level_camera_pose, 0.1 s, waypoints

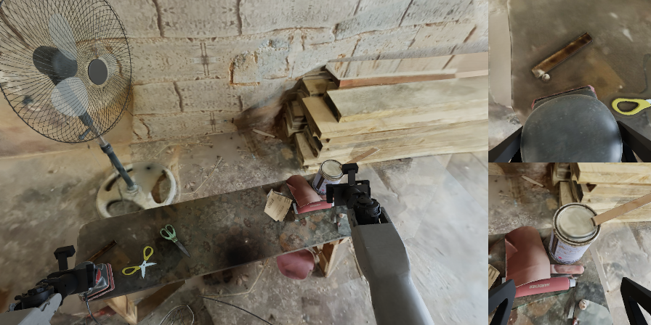R 347 724 446, 8 60 79, 99 -16 2, 89. L -518 843 185, -13 85 51, 98 2 21, 72. Base. Camera 978, 0 80 60, 100 0 0
R587681361508560579599484502089 L370711296487585551598502521072 B500500500

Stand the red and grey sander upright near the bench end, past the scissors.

L368714294490585552599502517031
